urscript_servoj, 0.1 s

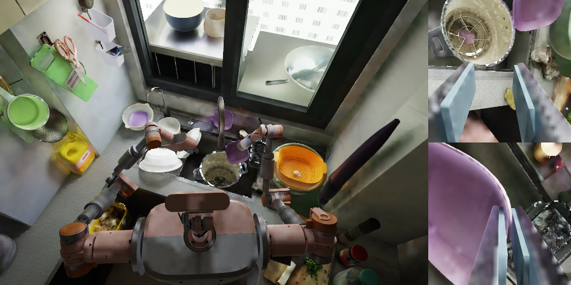R joints 139 -97 -88 -87 -2 113 -33, 574 -241 374, 39 10 -92, 54 -83 14, 5. L joints -137 -93 136 -109 -48 103 -65, 464 36 487, 13 -53 -84, -21 -84 50, 26. Camera -173 -20 1507, 56 -4 -83, -4 -100 2
servoj([2.4301, -1.6971, -1.5348, -1.5198, -0.0394, 1.9729, -0.5787]) # right
rq_move(240) # right
servoj([-2.3943, -1.6175, 2.3772, -1.8976, -0.8418, 1.7975, -1.1302]) # left
rq_move(169) # left

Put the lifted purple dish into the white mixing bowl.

servoj([2.3631, -1.7317, -1.4145, -1.6143, 0.0741, 2.1151, -0.4394]) # right
rq_move(255) # right
servoj([-2.4008, -1.6113, 2.3838, -1.8948, -0.8416, 1.7944, -1.1430]) # left
rq_move(171) # left
